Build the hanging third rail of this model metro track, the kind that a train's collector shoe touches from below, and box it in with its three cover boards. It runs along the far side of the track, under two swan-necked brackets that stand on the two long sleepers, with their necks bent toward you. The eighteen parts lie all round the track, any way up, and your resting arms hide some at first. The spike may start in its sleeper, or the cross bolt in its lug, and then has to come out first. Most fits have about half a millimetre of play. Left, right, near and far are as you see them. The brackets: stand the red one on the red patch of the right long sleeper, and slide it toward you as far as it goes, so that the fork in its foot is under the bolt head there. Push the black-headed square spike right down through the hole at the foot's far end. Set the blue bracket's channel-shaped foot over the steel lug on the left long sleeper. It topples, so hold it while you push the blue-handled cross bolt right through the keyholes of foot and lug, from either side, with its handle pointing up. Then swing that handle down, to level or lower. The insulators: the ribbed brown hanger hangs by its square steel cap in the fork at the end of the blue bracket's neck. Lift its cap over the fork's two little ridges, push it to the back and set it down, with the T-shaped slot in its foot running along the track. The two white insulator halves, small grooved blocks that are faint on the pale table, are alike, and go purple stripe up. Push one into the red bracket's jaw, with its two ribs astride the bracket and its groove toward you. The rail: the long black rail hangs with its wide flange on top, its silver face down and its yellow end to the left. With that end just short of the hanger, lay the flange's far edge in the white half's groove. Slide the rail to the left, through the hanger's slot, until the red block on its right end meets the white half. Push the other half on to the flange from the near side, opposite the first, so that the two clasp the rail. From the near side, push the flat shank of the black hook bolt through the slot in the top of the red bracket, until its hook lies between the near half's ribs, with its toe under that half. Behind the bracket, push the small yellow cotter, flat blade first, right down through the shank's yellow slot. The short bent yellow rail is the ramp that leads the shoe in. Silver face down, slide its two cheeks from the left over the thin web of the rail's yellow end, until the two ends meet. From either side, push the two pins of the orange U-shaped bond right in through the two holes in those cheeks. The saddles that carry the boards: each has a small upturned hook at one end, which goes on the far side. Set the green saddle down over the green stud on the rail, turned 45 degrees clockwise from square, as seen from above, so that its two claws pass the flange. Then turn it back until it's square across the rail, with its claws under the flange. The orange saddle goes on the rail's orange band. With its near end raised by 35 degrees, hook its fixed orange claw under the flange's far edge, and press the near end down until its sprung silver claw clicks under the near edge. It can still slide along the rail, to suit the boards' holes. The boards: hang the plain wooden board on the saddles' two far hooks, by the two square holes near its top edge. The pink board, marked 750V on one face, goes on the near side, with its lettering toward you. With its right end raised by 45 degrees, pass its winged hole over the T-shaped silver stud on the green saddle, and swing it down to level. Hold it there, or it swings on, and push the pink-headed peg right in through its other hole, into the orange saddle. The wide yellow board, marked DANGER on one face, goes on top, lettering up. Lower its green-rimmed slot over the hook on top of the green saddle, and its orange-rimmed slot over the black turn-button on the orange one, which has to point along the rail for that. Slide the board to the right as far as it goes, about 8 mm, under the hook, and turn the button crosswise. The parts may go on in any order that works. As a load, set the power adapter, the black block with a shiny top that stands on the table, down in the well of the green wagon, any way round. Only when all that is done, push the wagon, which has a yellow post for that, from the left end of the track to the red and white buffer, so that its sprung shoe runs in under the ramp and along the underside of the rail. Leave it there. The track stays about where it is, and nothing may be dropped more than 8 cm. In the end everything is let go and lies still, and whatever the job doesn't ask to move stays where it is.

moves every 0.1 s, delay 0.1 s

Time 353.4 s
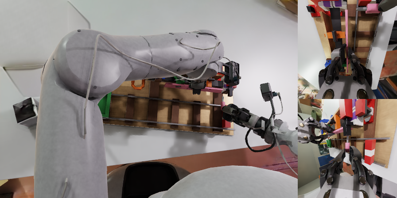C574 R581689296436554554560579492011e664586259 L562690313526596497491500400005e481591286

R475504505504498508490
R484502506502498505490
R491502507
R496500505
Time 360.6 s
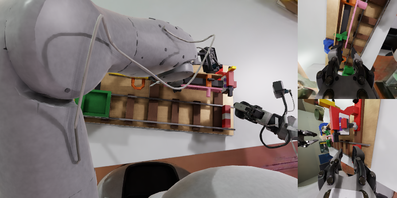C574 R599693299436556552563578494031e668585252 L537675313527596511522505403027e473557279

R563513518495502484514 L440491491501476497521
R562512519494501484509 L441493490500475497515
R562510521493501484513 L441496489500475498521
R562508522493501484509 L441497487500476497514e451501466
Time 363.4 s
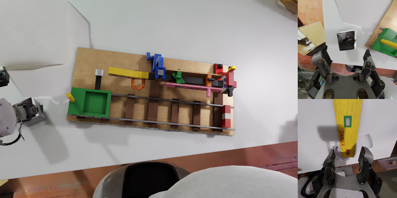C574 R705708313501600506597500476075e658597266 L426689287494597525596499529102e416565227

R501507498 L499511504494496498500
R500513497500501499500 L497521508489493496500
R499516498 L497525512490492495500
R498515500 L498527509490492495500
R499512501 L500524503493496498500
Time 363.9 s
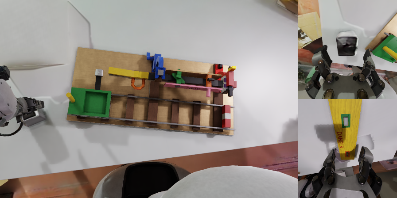C574 R705713312502600506597500475075e657601266 L425698290499600509592498540102e415576231

R499510500 L499519500
R498507501 L500512498499501500491
R498506501 L500507500500501500491
R498503501500499500460 L500503501501500500460
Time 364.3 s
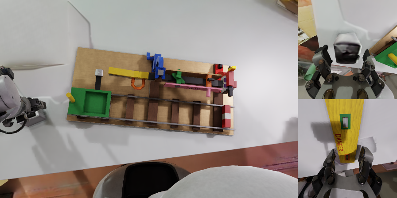C574 R705716312502600506597499475075e657605266 L425703290498600506592499540097e417577239

R498501501500499500460 L501501501500500500460
R499500501500499500460 L501500501500500500460
R500501500500500500460 L501500501500500500460
R500501500500500500460 L501500501500500500460
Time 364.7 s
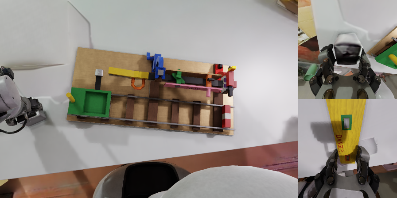C574 R705716312502600506597500475057e656606266 L425704290498600506592499540074e417577240

R499501499500500500460 L501500501500500500460
R499498499 L500496500
R499495500 L500492500
R501488500 L500482502
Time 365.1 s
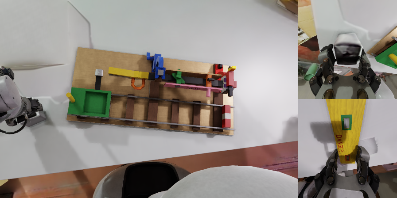C574 R704716312502600506597500476057e657604266 L425703289498600506592500540074e417577239

R502483501 L500474503
R502478501 L500467504
R501475501 L501462505
R501483502 L501475507
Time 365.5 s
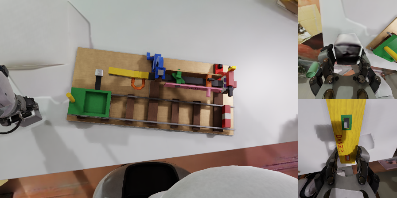C574 R704710311502600505597499476057e658597266 L425693288497600504592501540074e415575231

R501493502 L502490507
L500498502
hold
L500499502
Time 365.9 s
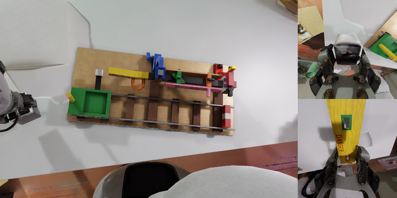C574 R704707312502600506597500476057e659593266 L425689289498600506592500540074e414575227

L500499502
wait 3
R495494500499499500490 L504497499500502500490
R490488500499497500490 L508495497500504500490
R478481501500492501490 L516491495501506500490
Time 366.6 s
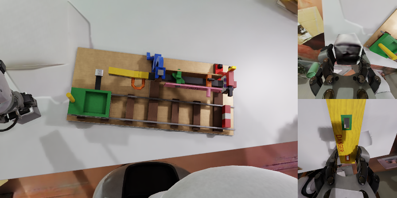C574 R703705311502600505597499477057e659589266 L426688289498600506593500537074e414574226

R469478501499489501490 L520489494501508500490
R459475502498485502490 L528488494500511499490
R452473502498482502490 L531487493500513500490
R447472502498481502490 L535488491500514500490
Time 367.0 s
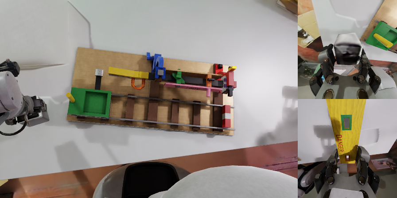C574 R688696310499600502600501498057e656575266 L437683286499600506597499523074e414572225

R445471501498480501490 L537490491500514500490
R444473502499479501490 L539494494501514500490
R443474502499479501490 L542497496501513500490
R443476502498480501490 L542499497500512500490
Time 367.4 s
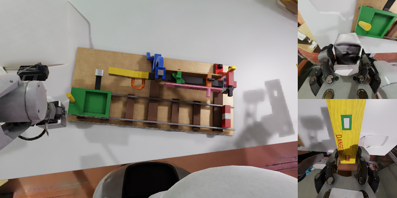C574 R668687310498600499597502524057e650562267 L450680284500600507600499506074e416569228

R442477505499480501490 L542500499499511500490
R441480505499479501490 L539501503499508500490
R440481505499478501490 L538501506500506500490
R440483506500478501490 L533502511500504500490
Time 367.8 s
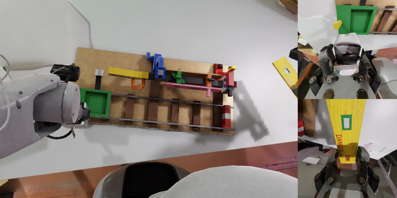C574 R645679312497600496586505550057e640552268 L466680285501600507600499494074e420567240

R440485506500479500490 L530503514
R439487506500479500490 L518504520
R439489505500478500490 L511506522
R440491504501479499490 L505507520
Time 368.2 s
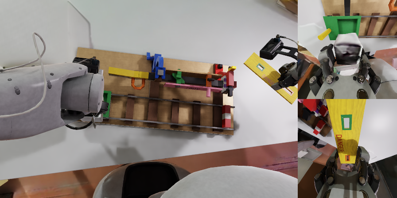C574 R621673314498600495567505574057e629547270 L476681291502600507600499492074e426567253

R440493504501479498490 L504508516e513500518
R439496503501478498490 L501509512e510500514
R438498503501478497490 L498509509
R439502502501479497490 L499509505
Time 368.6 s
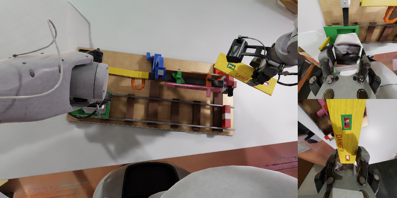C574 R597671316501600497543502590057e615545273 L478684297502600507600499491074e431567259

R440505502501479497490 L500508503
R448510501501482497490 L500505501
R454513501501484497490
R467515500501488497490
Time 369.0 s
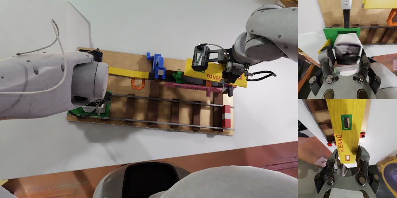C574 R575673318506600500517499598057e601549276 L477687298501600507600499491074e431568261

R475516499500491498490
R485515499500495499490
R489513499
R492510499
